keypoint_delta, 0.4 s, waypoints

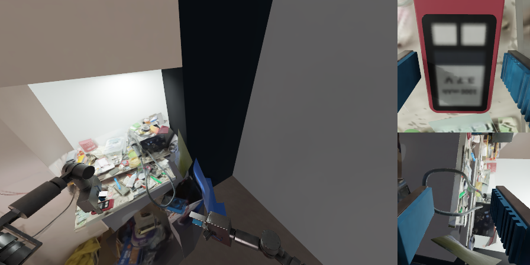R -20 666 270, -89 21 41, -20 -98 9, 44. L -519 735 360, -1 100 0, 36 1 -93, 61. Base. Camera 757, 0 58 81, 100 0 0

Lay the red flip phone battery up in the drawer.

R500499500501506500498497501 L501498498498500504501501496 B500500499
